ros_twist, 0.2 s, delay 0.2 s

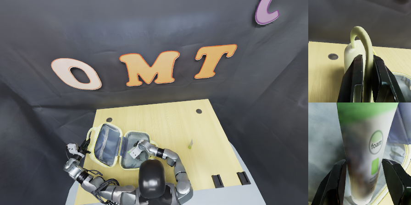R 317 132 117, 24 46 -86, 63 60 49, 41. L 322 423 298, 95 -30 -7, -27 -93 25, 9. Camera -62 -11 1094, 64 -1 -77, -6 -100 -3

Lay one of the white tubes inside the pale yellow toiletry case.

right_twist: {linear: {x: 0.010, y: 0.012, z: -0.077}, angular: {x: -0.02, y: -0.09, z: -0.03}}
right_gripper: {position: 0.000}
left_twist: {linear: {x: 0.000, y: 0.000, z: 0.000}, angular: {x: 0.00, y: 0.00, z: 0.00}}
left_gripper: {position: 0.003}
